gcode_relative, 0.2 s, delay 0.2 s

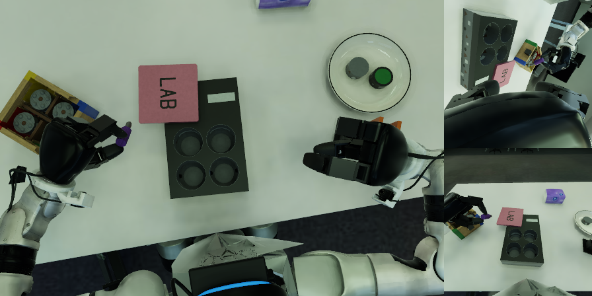R 186 -159 246, 19 83 -52, -24 55 80, 45, tips -31 59 130, -31 112 124, -56 44 53. L 271 151 176, 11 -72 -69, 56 -53 64, 17, tips 22 71 121, 27 100 123, 53 41 49. Camera 154 -9 780, 12 -2 -99, -16 -99 0

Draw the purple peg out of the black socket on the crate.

T1 G91 G1 X5.1 Y14.8 Z-8.4 A6.3 B2.2 C2.4 S42.2
T2 G91 G1 X-6.4 Y-16.2 Z4.4 A-0.5 B-6.0 C-5.2 S0.0
